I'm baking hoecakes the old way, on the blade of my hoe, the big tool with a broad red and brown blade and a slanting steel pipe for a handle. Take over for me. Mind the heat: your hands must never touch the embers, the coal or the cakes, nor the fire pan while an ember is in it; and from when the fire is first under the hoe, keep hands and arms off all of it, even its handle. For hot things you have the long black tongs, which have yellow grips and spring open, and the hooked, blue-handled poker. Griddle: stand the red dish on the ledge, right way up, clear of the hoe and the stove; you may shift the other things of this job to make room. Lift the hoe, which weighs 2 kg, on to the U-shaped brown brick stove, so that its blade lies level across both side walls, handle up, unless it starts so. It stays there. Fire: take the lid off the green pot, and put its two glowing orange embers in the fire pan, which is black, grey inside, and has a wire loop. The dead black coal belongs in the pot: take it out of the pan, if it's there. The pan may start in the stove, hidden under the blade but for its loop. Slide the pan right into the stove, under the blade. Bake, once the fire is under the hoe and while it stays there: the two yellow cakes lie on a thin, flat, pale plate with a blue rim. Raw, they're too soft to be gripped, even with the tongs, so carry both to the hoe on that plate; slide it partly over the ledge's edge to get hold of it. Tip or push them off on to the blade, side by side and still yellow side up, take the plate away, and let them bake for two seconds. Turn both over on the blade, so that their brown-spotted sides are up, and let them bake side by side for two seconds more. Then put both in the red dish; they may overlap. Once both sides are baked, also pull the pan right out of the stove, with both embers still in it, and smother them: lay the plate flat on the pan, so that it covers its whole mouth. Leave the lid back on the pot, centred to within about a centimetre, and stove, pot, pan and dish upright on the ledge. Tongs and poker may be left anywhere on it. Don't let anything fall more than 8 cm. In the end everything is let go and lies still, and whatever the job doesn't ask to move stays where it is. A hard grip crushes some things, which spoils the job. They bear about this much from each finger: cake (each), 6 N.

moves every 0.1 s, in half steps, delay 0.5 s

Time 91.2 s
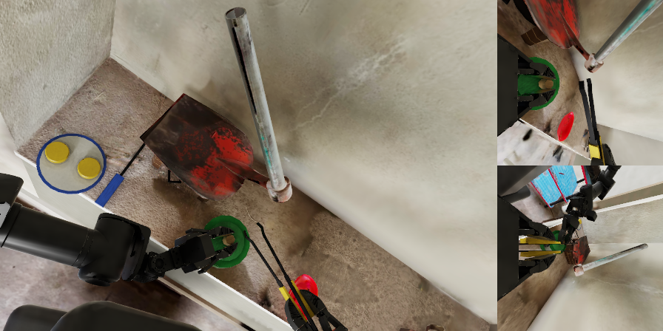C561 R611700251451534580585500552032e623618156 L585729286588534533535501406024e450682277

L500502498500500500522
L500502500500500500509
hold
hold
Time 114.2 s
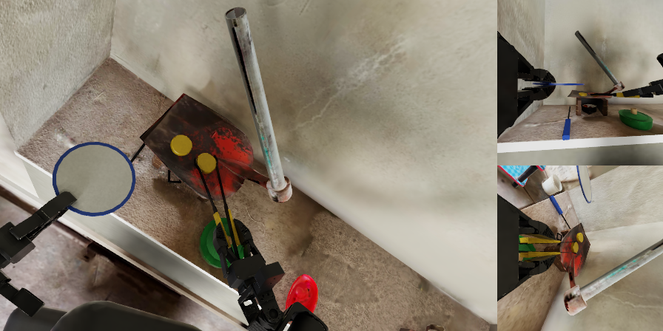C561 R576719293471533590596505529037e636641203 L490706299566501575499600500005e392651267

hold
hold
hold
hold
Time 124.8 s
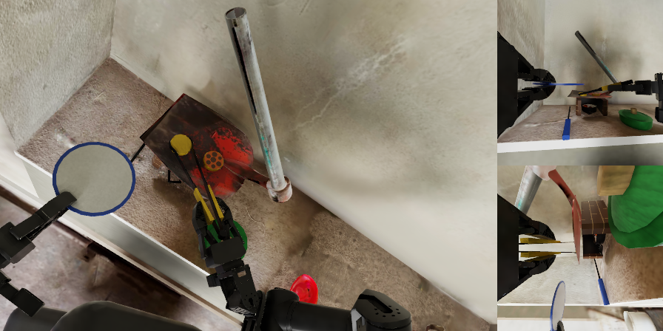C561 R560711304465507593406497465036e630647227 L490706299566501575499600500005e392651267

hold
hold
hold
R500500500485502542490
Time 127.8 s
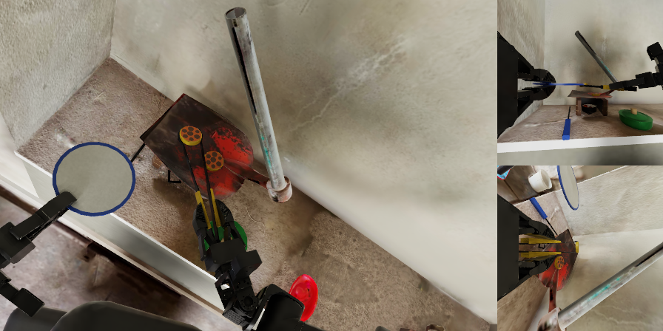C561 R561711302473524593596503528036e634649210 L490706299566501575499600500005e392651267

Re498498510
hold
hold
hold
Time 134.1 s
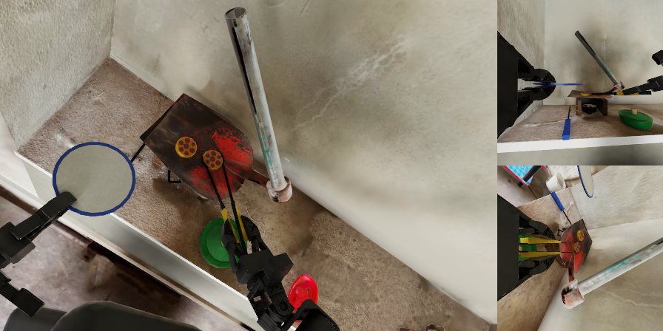C561 R580717295472538588596504529036e637637195 L490706299566501575499600500005e392651267

R500496502
R500496502
R500496502
R500496502
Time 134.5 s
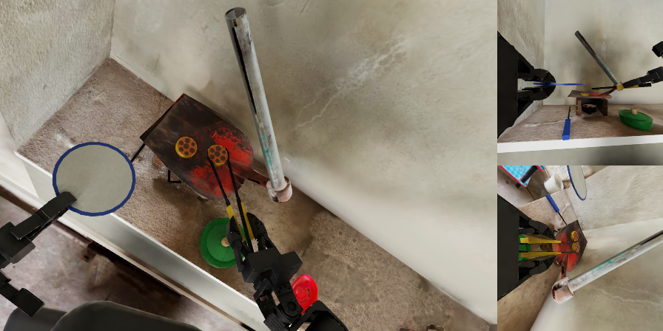C561 R580709296472538588596504529036e636634189 L490706299566501575499600500005e392651267

R500496502
R500496502
hold
R518494477496496497490
R538490454494494497490
R539490460
R535492459496496497490
R537490450494494497490
R550490444493496495490
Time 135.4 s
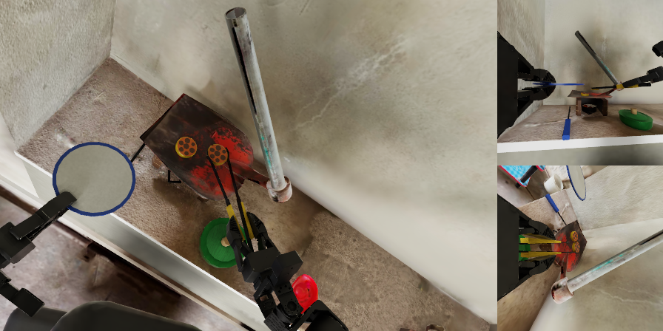C561 R580708295471538588595504530036e636633187 L490706299566501575499600500005e392651267

R531494461496496497490
R533494463497498495490
R539492450495494495490
R550492444493496495490
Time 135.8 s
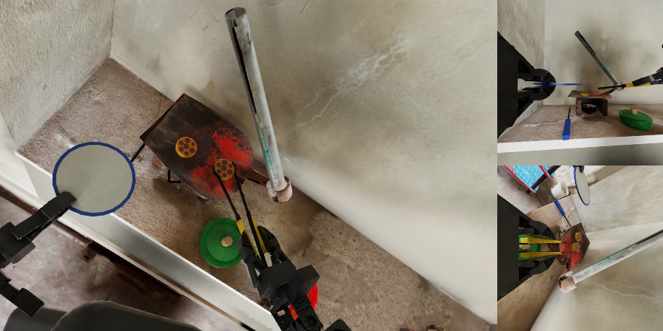C561 R588706286468541585594503533036e633627175 L490706299566501575499600500005e392651267

R537496462494498497490
R539498464494496497490e477486470
R546496455494494497490e472484465
R559496449495496493490
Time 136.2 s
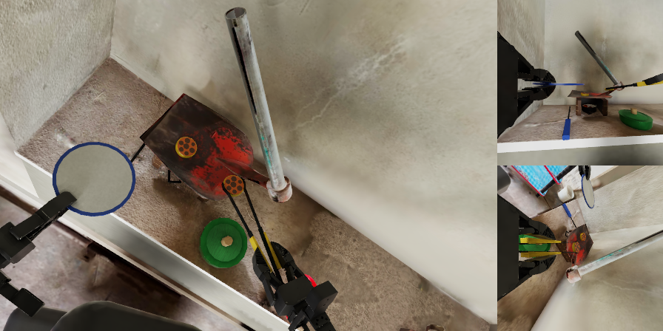C561 R595704276466545583593502537036e628620165 L490706299566501575499600500005e392651267

R539496464497498495490
R543500465495498495490
R548500456494494497490
R563502450493496495490
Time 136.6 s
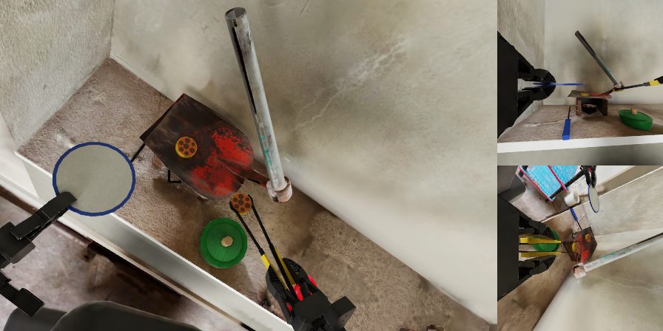C561 R602703267463549579591502541036e623615157 L490706299566501575499600500005e392651267

R544504467495498495490
R544504469495496495490
R552504460494494497490
R567506455493496495490
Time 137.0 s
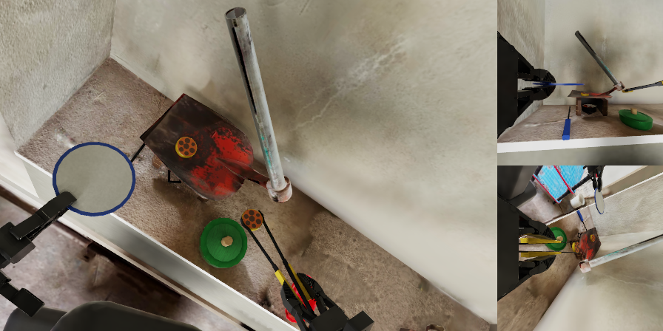C561 R611702259462553576590501544036e619612153 L490706299566501575499600500005e392651267

R544506471495498495490
R545506473495496495490
R553508464494494497490
R568512461493496495490
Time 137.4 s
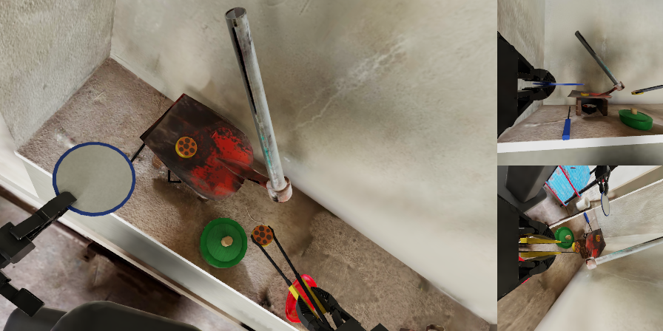C561 R620702251460556572588501548036e617610152 L490706299566501575499600500005e392651267

R543510475496498497490
R543510477496496497490
R554514469492494497490
R569514465493494495490
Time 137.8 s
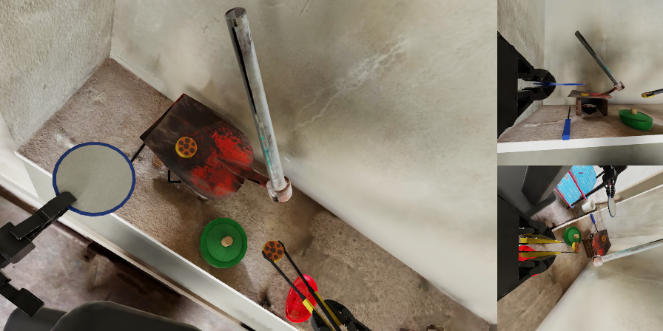C561 R630703244459560568586500551036e618611152 L490706299566501575499600500005e392651267

R542510479497496495490e507520505
R542512479495498495490e507522505
R554514469492494497490
R569516465493494495490
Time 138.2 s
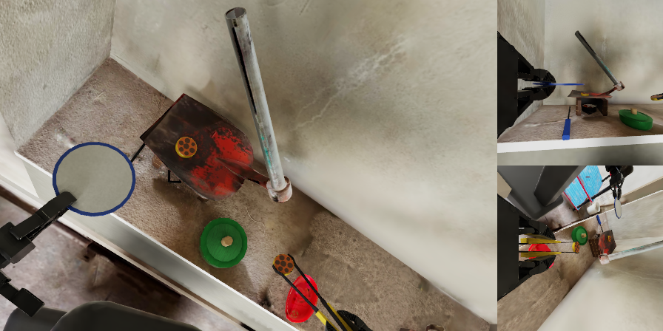C561 R640705238458564564584501555036e620613154 L490706299566501575499600500005e392651267

R544510479
R540516479496498497490
R549524472494494497490
R551526472493496495490
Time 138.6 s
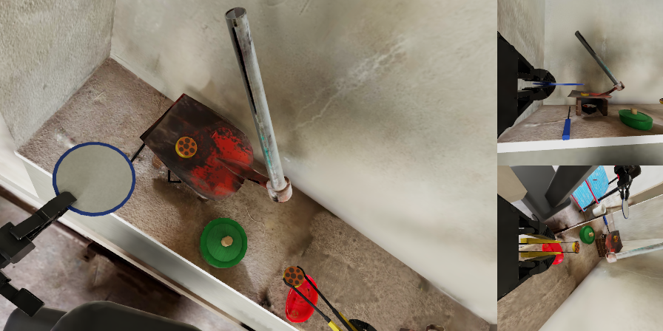C561 R649707232457568560581501558036e622617156 L490706299566501575499600500005e392651267

R534534481
R518546489
R509552493
R505550495
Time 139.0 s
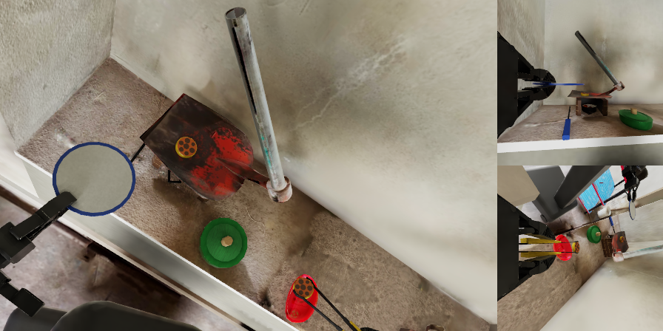C561 R659710227456570556579501561036e626622160 L490706299566501575499600500005e392651267

R501530494498498500514
R501512494498498500505
hold
hold
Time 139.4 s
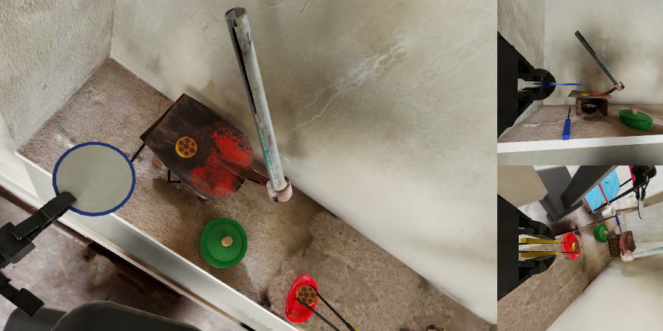C561 R665717224457572554578500562036e630628167 L490706299566501575499600500005e392651267

hold
hold
R500478500
R500456500
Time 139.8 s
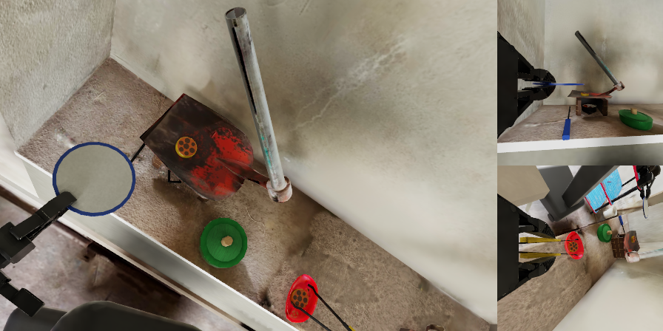C561 R665722224456572554578501563043e631631170 L490706299566501575499600500005e392651267

R502442502
R500442502
R500466502
R500490500
hold
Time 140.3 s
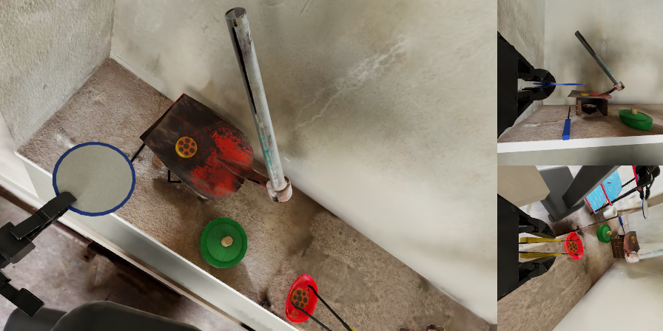C561 R665719224456573553578501563043e631630169 L490706299566501575499600500005e392651267

hold
hold
R474494512502504502500
R449488528503506505500
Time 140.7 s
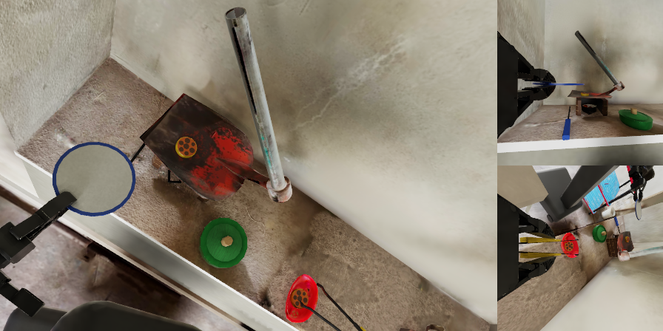C561 R666711224457572554578500563043e628625164 L490706299566501575499600500005e392651267

R457488523504502503500
R457488525506502503500
R448486530506506503500
R438484532507506505500
R435484535507504505500
R435488535505506505500
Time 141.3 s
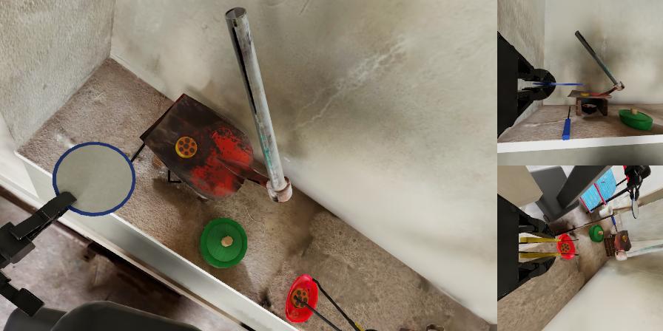C561 R660710227457571556580501561043e626621160 L490706299566501575499600500005e392651267

R437486538506504503500
R437488536508504503500
R437488538507506505500
R437492538505506505500
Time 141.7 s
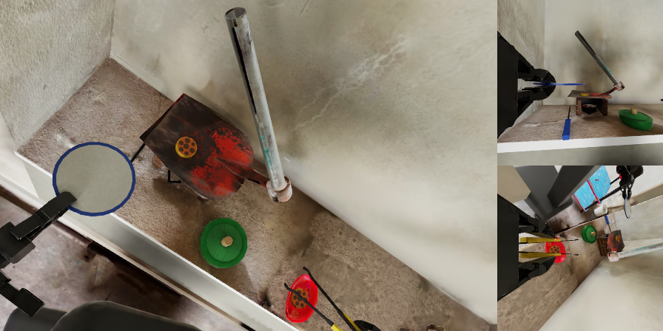C561 R649707233457567560582500557043e622617156 L490706299566501575499600500005e392651267

R438492540505504505500
R438492540505504505500e490504488
R438492540507506505500e490506488
R461492526506504503500
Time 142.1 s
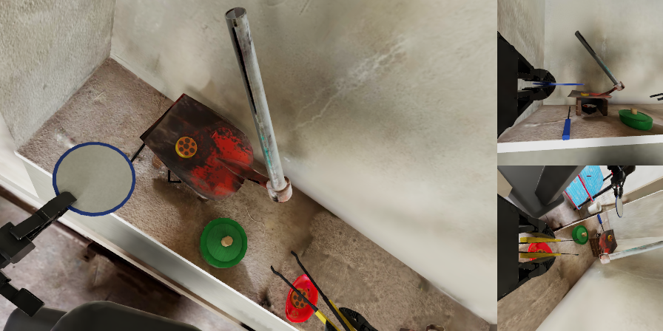C561 R637705241458563565584500554043e619613153 L490706299566501575499600500005e392651267

R461496526504502503500
R453498537504506503500
R436496544505504505500
R457498527
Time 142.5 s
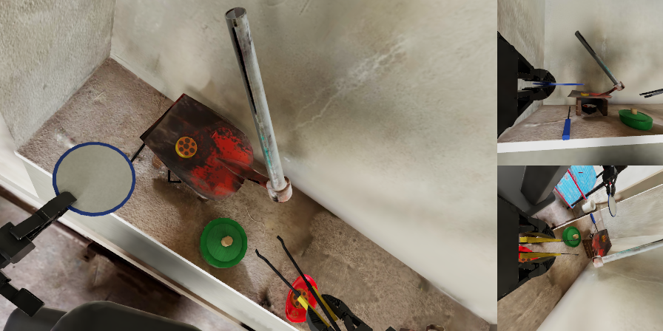C561 R625704249459560569586501550043e618612151 L490706299566501575499600500005e392651267

R461500528504502503500
R453500539506506503500
R435498546507504505500
R459500527
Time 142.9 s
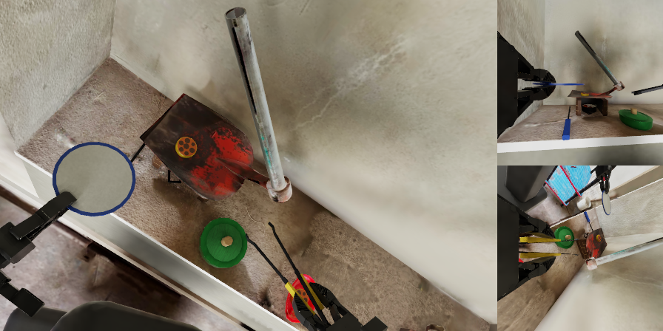C561 R616703256461557572588501547043e618613151 L490706299566501575499600500005e392651267

R460500530503502505500
R454504541503504505500
R437502548505502505500
R460500530
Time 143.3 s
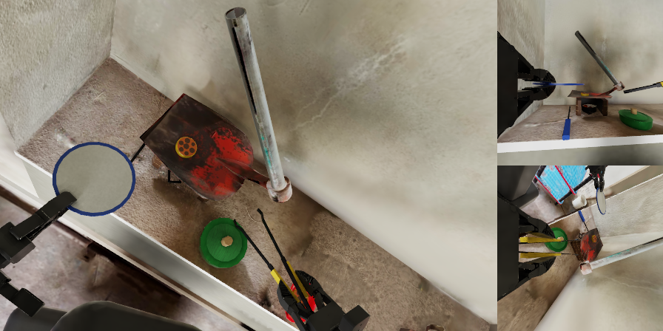C561 R607703263462554575590501544043e620615153 L490706299566501575499600500005e392651267

R460502530504502503500
R456506543506506503500
R439506548505504507500
R462504530
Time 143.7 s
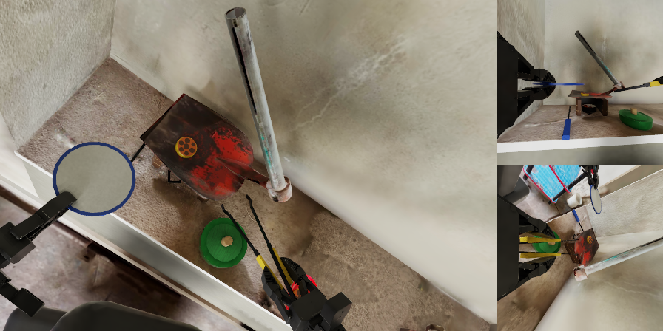C561 R598704270463551578591502542043e623618157 L490706299566501575499600500005e392651267

R462504530504500503500
R456508543504504503500
R444508551505504505500
R464504532
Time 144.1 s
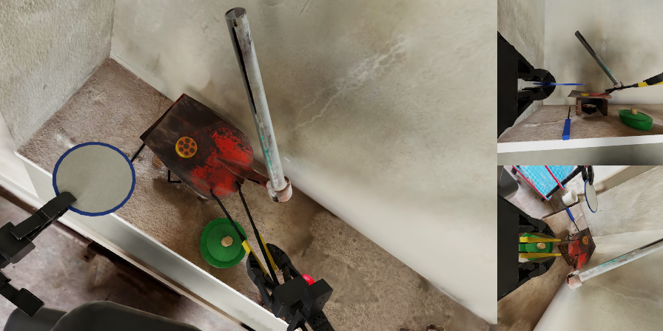C561 R589705278464548580592503539043e628623164 L490706299566501575499600500005e392651267

R466508531502502502500
R465512541504504503500
R454508543506502503500
R468510533
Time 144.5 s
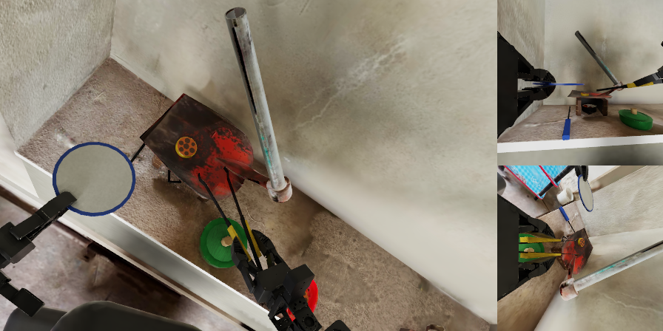C561 R580706286465545582593504537043e633628175 L490706299566501575499600500005e392651267

R471506525502502502500
R480504523
R483506517
R487504514502502502500
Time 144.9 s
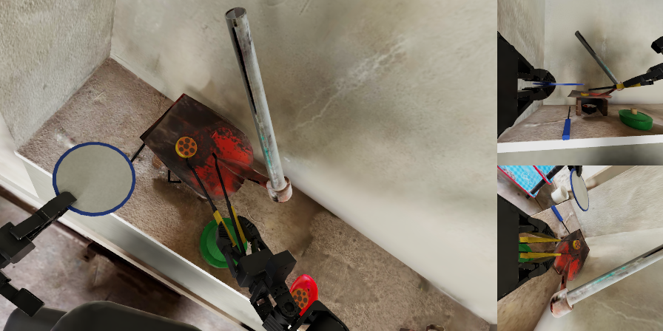C561 R572708293466542584594505535043e636633188 L490706299566501575499600500005e392651267

R490502512
R490504510
R492502513
R492502513
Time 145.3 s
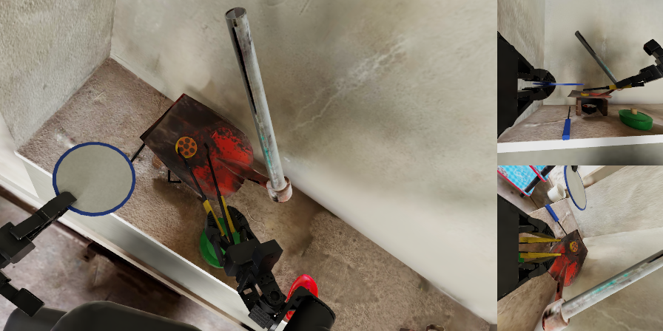C561 R567709299467541585594506534043e637637198 L490706299566501575499600500005e392651267

R494502511
R497500506
Re500498512
Re500498510
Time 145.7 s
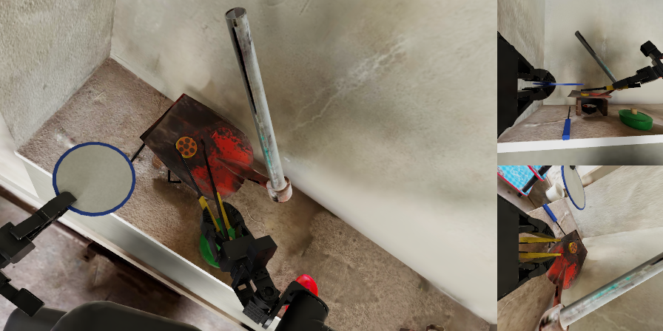C561 R564710301467540586594507533043e637638202 L490706299566501575499600500005e392651267

hold
hold
hold
hold
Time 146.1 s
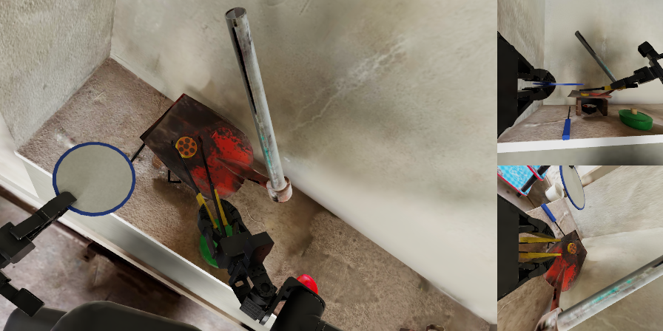C561 R563710302467540586594507533043e637639205 L490706299566501575499600500005e392651267

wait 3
R498518502498502498500
R498536502495502493500
R496542497495500495500
R499536496
R499522496498500500493
R501510496498500500493
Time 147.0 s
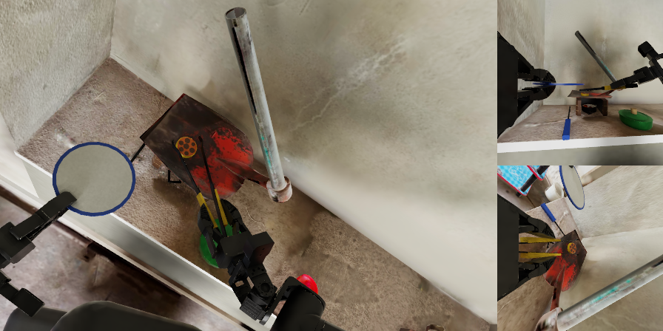C561 R563711303468540586594506533043e637639206 L490706299566501575499600500005e392651267

R500502498500500500494
hold
hold
hold
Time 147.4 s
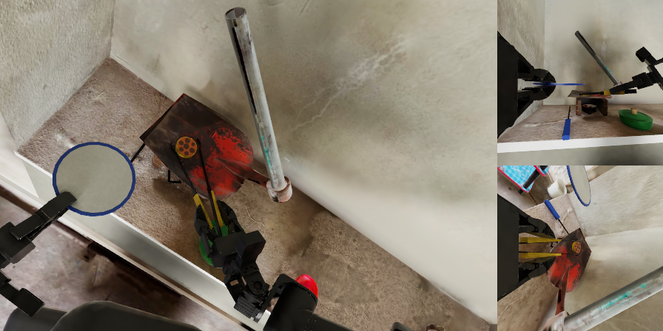C561 R563717303469542585595505532043e636641211 L490706299566501575499600500005e392651267

hold
R500502500500500500493
R500502500500500500493
R500500500500498500494
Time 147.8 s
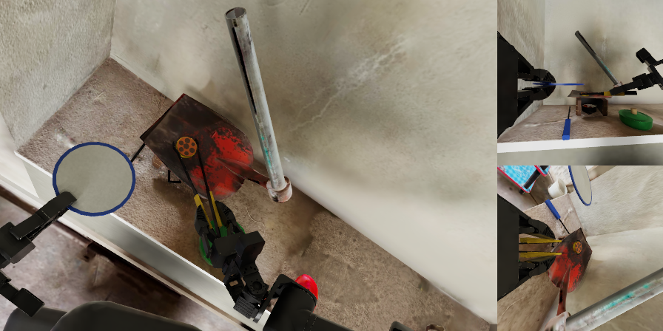C561 R563718303469542585595505532039e636641211 L490706299566501575499600500005e392651267

R498500500500498500504
hold
R502500500500500500490
hold
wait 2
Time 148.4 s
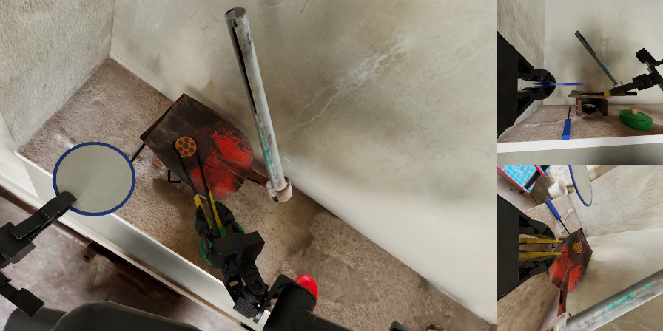C561 R563718302469542585594505532037e636641211 L490706299566501575499600500005e392651267

hold
hold
hold
R500480500
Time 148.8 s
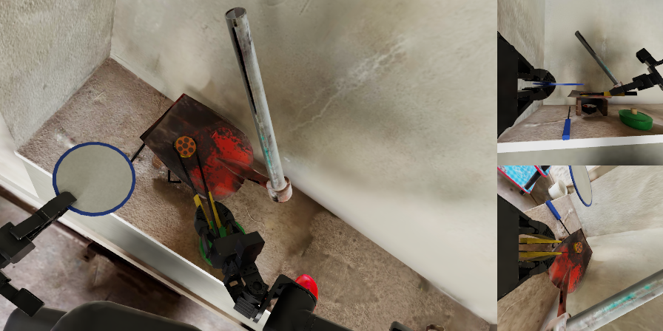C561 R563718302468542585594505533037e636641211 L490706299566501575499600500005e392651267

R500460500
R496444501
R495442503
R495464503
R495484503
R496496499
R496496499
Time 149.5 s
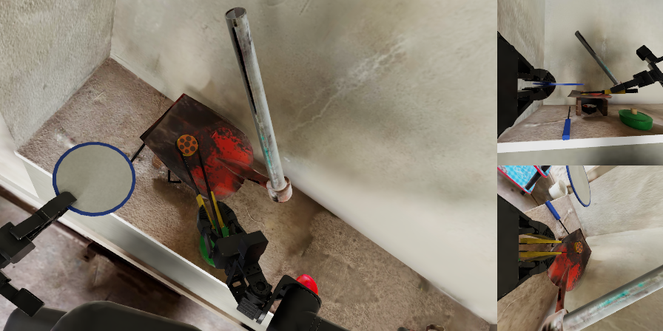C561 R564714302469543585595505532036e636639208 L490706299566501575499600500005e392651267

R498496500
R498496500
R496496501
R496496501
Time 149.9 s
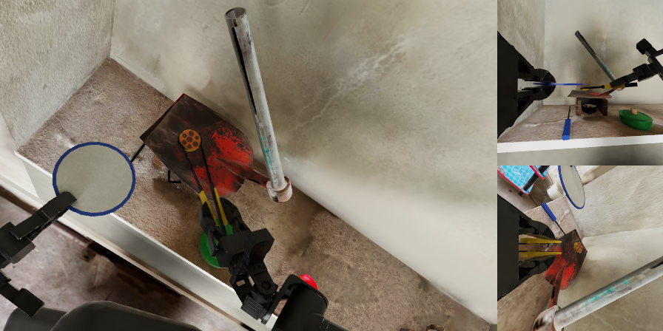C561 R563708302469542585595505532036e637637204 L490706299566501575499600500005e392651267

R496496501
R496496501
R496496499
R496496499
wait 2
R518496479
R538496456498500498490
R535502459
R531496461496500499490
R539494450
R550494446498500498490
R531500463
